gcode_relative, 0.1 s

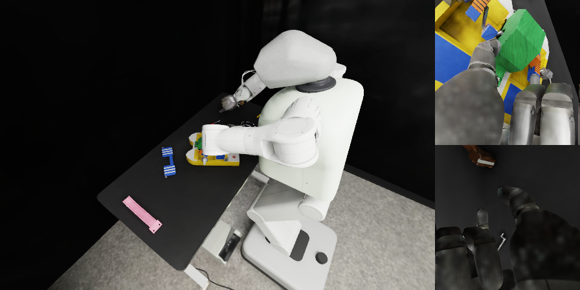R 552 -353 52, 49 -41 -77, -68 -74 -4, 29, tips -46 -77 197, -45 -116 198, -24 -79 96, -4 -83 91, 16 -88 80. L 420 -16 103, 80 51 -32, 53 -85 -4, 66, tips -52 57 200, -52 135 200, -25 76 100, -5 79 94, 14 83 85. Camera -22 656 935, 36 -57 -74, -84 -54 0

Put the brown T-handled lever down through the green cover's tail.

T1 G91 G1 X-1.9 Y-4.1 Z-2.8 A-0.9 B-0.4 C0.8 S30.1
T2 G91 G1 X0.0 Y0.0 Z0.0 A0.0 B0.0 C0.0 S69.1
